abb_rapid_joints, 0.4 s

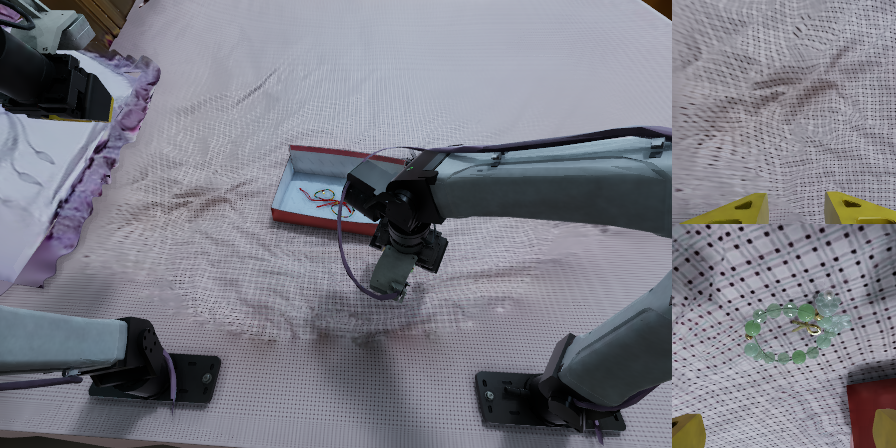R joints 52 97 62 -53 19 -105, 227 -109 61, 29 -16 -94, 41 91 -3, 67. L joints 14 77 99 -83 5 12, 278 361 310, 49 2 -87, 1 -100 -2, 22. Camera -69 -5 548, 59 6 -81, 6 -100 -3
T_ROB_R: MoveAbsJ [51.8,96.5,62.2,-52.6,18.9,-104.5], vmax, fine, tool0;
T_ROB_R: g_MoveTo 66.9;
T_ROB_L: MoveAbsJ [13.6,77.3,98.8,-82.8,5.5,11.8], vmax, fine, tool0;
T_ROB_L: g_MoveTo 22.3;

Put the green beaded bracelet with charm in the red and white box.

T_ROB_R: MoveAbsJ [51.8,95.0,61.3,-51.8,19.1,-105.0], vmax, fine, tool0;
T_ROB_R: g_MoveTo 67.7;
T_ROB_L: g_MoveTo 22.8;
